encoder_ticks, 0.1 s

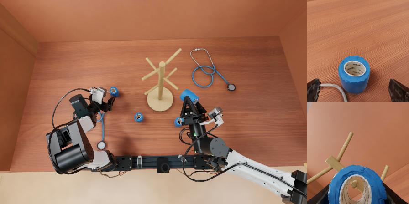R joints 62 40 16 42 49 36, 229 -99 325, 96 18 19, 27 -61 -75, 45. L joints 24 94 27 25 45 32, 351 280 81, 77 -43 -47, -48 -88 1, 74. Camera 26 32 905, 32 1 -95, -2 -100 -2
2751,2504,2227,2525,2606,2460,45,2317,3119,2354,2331,2559,2411,74

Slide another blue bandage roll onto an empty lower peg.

2747,2544,2231,2570,2601,2429,32,2291,3182,2368,2399,2537,2390,74
